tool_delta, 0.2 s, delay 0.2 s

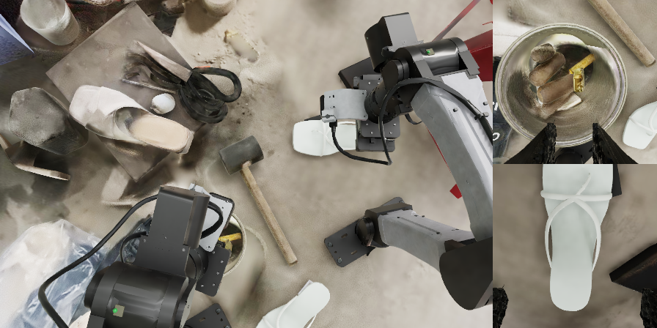R 227 645 194, 0 100 0, 1 0 100, 93. L -65 565 -40, 15 98 11, 93 -10 -35, 27. Camera 782, 0 99 17, 100 0 0

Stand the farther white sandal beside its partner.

R499498526501500500501 L487478485505504488501
